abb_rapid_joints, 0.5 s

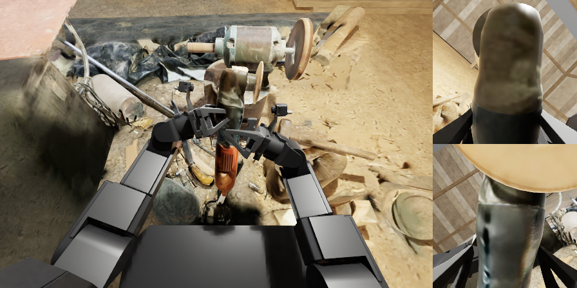R joints -7 1 4 -73 -70 64 46, 493 -11 539, 30 92 25, 82 -11 -57, 77. L joints 16 -6 -20 69 91 -54 -53, 517 -12 568, 13 -95 28, -72 10 68, 54. Torso joints 240. Base. Camera 217 24 936, 50 0 -87, 0 -100 1
T_ROB_R: MoveAbsJ [-6.8,1.0,4.2,-72.8,-69.7,63.9,46.0], vmax, fine, tool0;
T_ROB_R: g_MoveTo 77.5;
T_ROB_L: MoveAbsJ [16.1,-6.5,-20.2,68.7,91.3,-54.1,-53.3], vmax, fine, tool0;
T_ROB_L: g_MoveTo 53.6;
Set_torso [240.0];
Set_base [0.0,0.0,0.0];

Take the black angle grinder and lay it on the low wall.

T_ROB_R: MoveAbsJ [-4.8,9.0,5.0,-71.7,-79.2,66.3,45.3], vmax, fine, tool0;
T_ROB_R: g_MoveTo 100.0;
T_ROB_L: MoveAbsJ [16.7,-6.7,-20.3,69.8,92.0,-53.7,-53.5], vmax, fine, tool0;
T_ROB_L: g_MoveTo 10.7;
Set_base [0.0,0.1,0.0];
